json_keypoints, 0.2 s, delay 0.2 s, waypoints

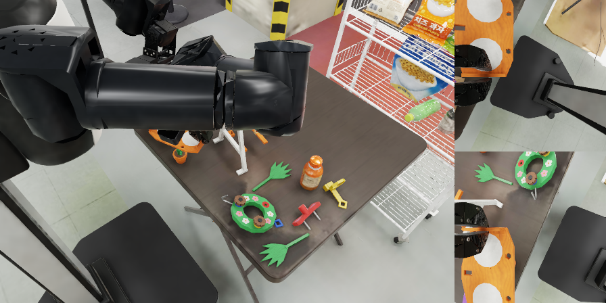R 314 -95 63, 14 10 -99, -42 91 3, 6. L 248 47 70, -32 -13 -94, -42 91 2, 16. Camera -38 -644 820, 39 49 -78, 78 -63 0
{"right": {"points": [297.4, -106.7, 181.5, 319.8, -106.6, 62.9, 308.9, -83.5, 63.7]}, "left": {"points": [286.5, 62.8, 182.9, 240.0, 63.7, 70.8, 255.3, 30.8, 70.1]}}

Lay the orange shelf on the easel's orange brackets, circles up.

{"right": {"points": [297.0, -107.3, 181.7, 318.5, -104.5, 63.3, 310.0, -86.4, 63.9]}, "left": {"points": [290.5, 65.0, 192.6, 243.1, 67.1, 80.7, 259.2, 32.4, 79.8]}}
